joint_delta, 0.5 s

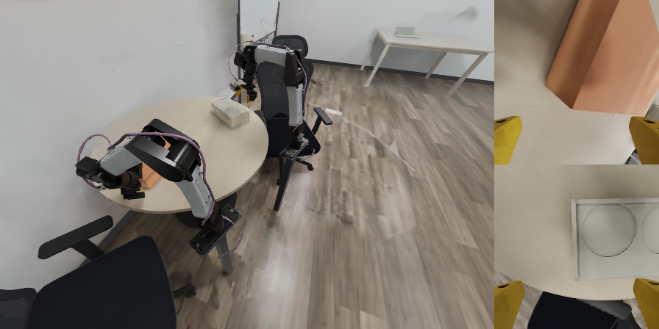R joints -2 106 104 -80 -13 -80, 374 -288 186, 14 21 -97, 97 -20 10, 94. L joints 27 95 62 -38 34 -28, 351 388 92, 49 -38 -78, 59 -52 62, 93. Camera -254 450 660, 42 -53 -74, -77 -64 2

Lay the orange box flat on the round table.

R500500500500500500501 L512474546393525530501
